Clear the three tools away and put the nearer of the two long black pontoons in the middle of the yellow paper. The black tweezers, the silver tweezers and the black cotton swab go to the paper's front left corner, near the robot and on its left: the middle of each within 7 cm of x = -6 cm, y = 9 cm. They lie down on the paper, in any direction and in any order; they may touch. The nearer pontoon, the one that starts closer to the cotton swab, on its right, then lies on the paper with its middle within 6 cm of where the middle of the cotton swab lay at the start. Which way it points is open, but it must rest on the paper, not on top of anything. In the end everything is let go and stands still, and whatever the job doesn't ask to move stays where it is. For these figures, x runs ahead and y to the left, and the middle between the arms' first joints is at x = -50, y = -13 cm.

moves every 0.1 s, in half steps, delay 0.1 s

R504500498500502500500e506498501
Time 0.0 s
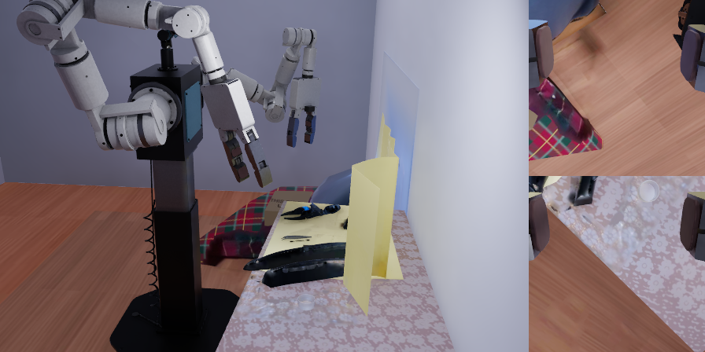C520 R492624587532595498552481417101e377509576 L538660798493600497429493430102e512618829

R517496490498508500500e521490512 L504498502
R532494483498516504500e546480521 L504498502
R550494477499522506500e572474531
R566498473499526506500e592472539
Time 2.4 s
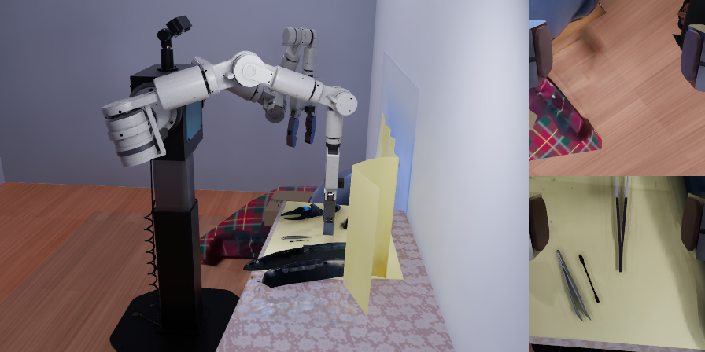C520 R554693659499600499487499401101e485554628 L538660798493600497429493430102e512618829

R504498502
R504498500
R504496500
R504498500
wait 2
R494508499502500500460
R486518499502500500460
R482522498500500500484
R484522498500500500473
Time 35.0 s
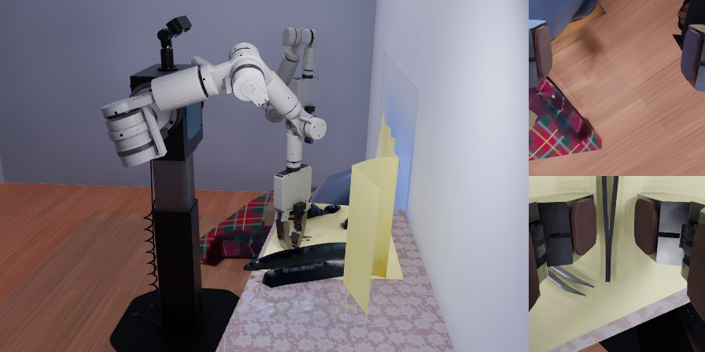C520 R523713659499600500431499427033e486547609 L538660798493600497429493430102e512618829

hold
R500500500500500500506
hold
hold
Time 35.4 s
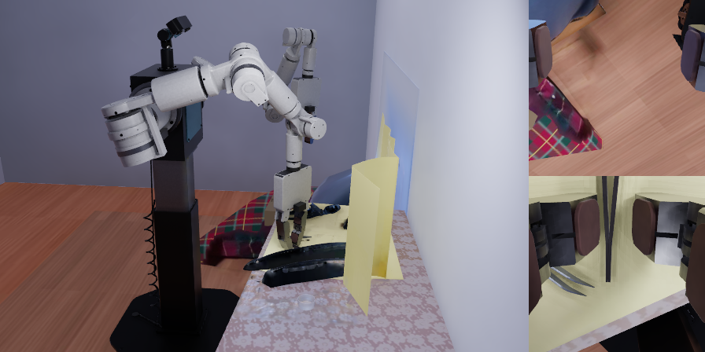C520 R523713659499600500431499427032e486547609 L538660798493600497429493430102e512618829

R500500500500500500507
hold
hold
R500500500500500500508
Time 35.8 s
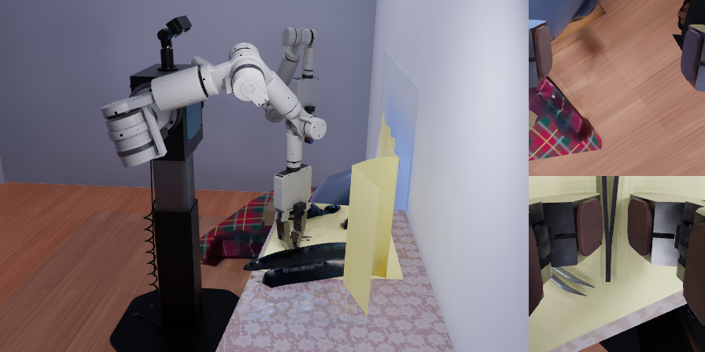C520 R523713659499600500431499427033e486547609 L538660798493600497429493430102e512618829

hold
hold
R500500500500500500507
hold
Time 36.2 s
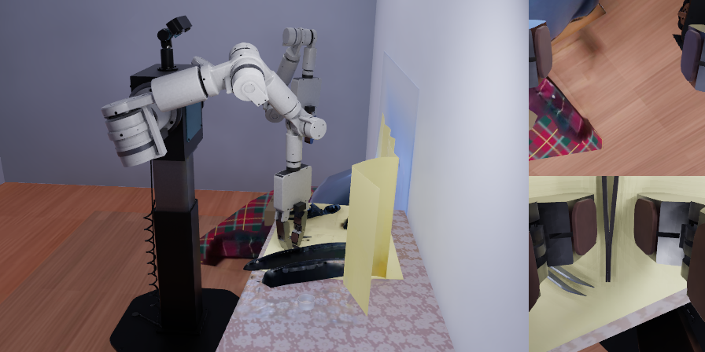C520 R523713659498600500431499427036e486547609 L538660798493600497429493430102e512618829

hold
R500500500500500500507
hold
hold
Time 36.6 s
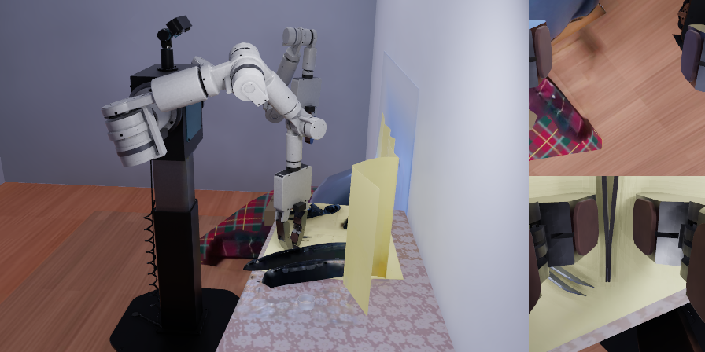C520 R523713659498600500431499427028e486547609 L538660798493600497429493430102e512618829

R500500500500500500507
hold
hold
R500500500500500500508
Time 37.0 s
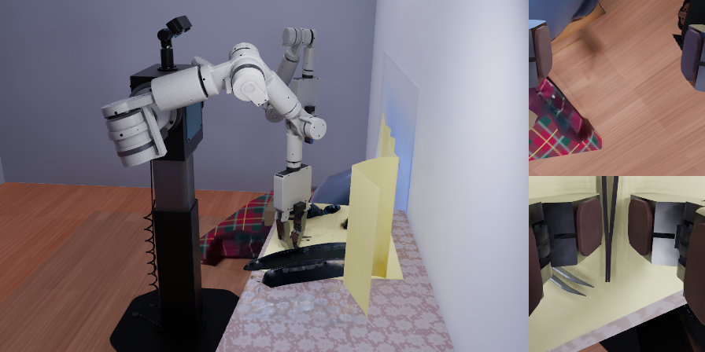C520 R523713659498600500431499427033e486547609 L538660798493600497429493430102e512618829

hold
hold
R500500500500500500506
hold
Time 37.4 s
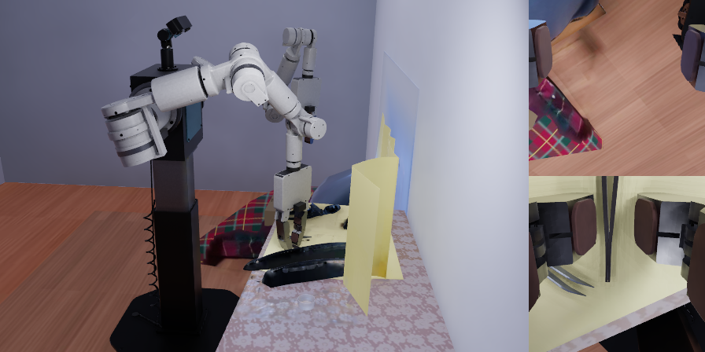C520 R523713659498600500431499427037e486547609 L538660798493600497429493430102e512618829

hold
R500500500500500500505
hold
hold
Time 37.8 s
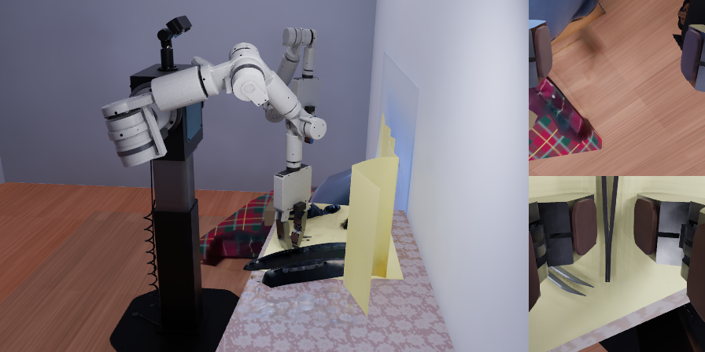C520 R523713659498600500431499427033e486547609 L538660798493600497429493430102e512618829

R500502500500502500506
R502504500
R502504500
R502504502500502500505
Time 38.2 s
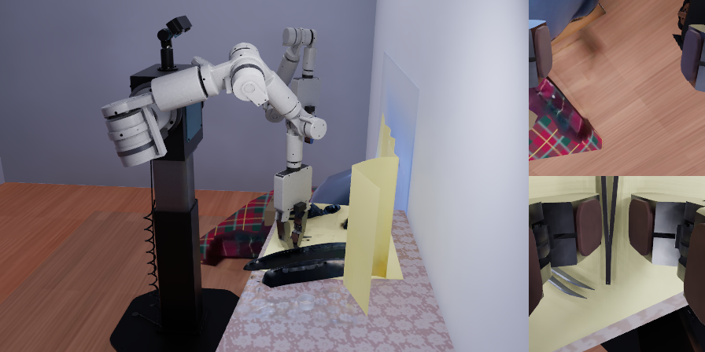C520 R524713658499600499431499428038e486547609 L538660798493600497429493430102e512618829

hold
hold
hold
hold
